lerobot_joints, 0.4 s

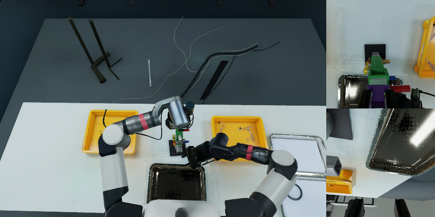R joints -75 -65 72 -113 81 -44 -144, 271 -40 186, -15 60 -79, -96 -28 -3, 35. L joints -114 43 -68 -86 87 88 12, 422 3 349, 17 -7 -98, 10 -99 9, 14. Camera 30 56 1309, 45 3 -89, 3 -100 -2
{"right_j1.pos": -74.7, "right_j2.pos": -65.0, "right_j3.pos": 71.9, "right_j4.pos": -112.6, "right_j5.pos": 80.9, "right_j6.pos": -44.3, "right_j7.pos": -143.8, "right_grip.pos": 77, "left_j1.pos": -113.5, "left_j2.pos": 42.5, "left_j3.pos": -67.9, "left_j4.pos": -85.7, "left_j5.pos": 87.2, "left_j6.pos": 88.3, "left_j7.pos": 11.9, "left_grip.pos": 30}

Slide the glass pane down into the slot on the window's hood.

{"right_j1.pos": -74.7, "right_j2.pos": -65.0, "right_j3.pos": 71.9, "right_j4.pos": -112.6, "right_j5.pos": 80.9, "right_j6.pos": -44.3, "right_j7.pos": -143.8, "right_grip.pos": 74, "left_j1.pos": -114.4, "left_j2.pos": 40.7, "left_j3.pos": -68.9, "left_j4.pos": -84.0, "left_j5.pos": 86.8, "left_j6.pos": 89.5, "left_j7.pos": 11.9, "left_grip.pos": 0}
